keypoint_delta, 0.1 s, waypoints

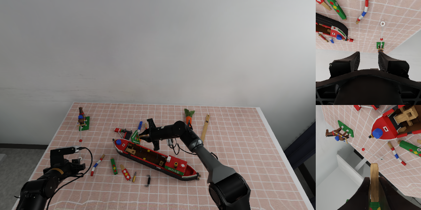R -77 670 456, -77 57 26, 23 65 -73, 8. L -356 662 321, -7 71 70, -99 2 -12, 38. Camera 890, 0 71 70, 100 0 0

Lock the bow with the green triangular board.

R469509468485475495468451499 L577460548567501511548488490
